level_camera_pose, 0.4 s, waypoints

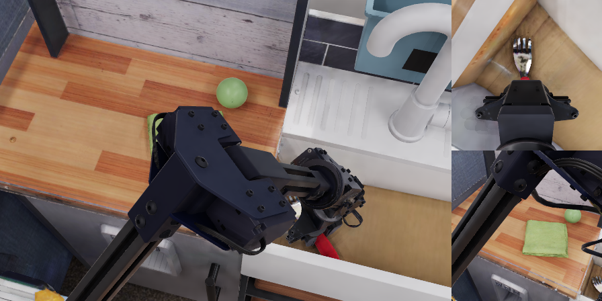R 125 691 219, -1 100 -1, 89 2 46, 19. Camera 744, 0 90 45, 100 0 0
R531673305499600499589502546019

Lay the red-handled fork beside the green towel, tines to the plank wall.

R528632306499600501594501535000
